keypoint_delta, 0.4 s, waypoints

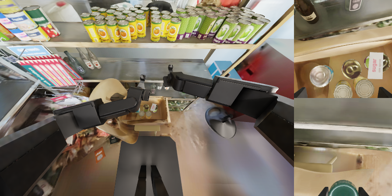R 163 492 405, 0 89 45, 100 -2 4, 26. L -28 468 296, 12 85 52, 97 1 -23, 64. Base. Camera 244, 1 87 49, 100 -1 0

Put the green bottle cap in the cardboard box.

R396528437488497495474498507 L438470496514496493509497509 B500500500
